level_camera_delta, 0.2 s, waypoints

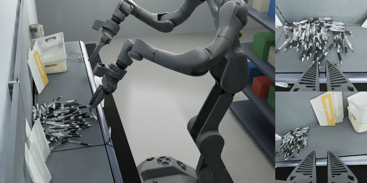R -254 927 1939, -53 71 -46, -21 42 88, 40. L -216 1004 1592, -57 82 -12, -23 -2 97, 22. Base. Camera 1069, 0 50 86, 100 0 0

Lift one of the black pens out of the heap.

R500500500500500500499 L473495481496489502501 B500500500
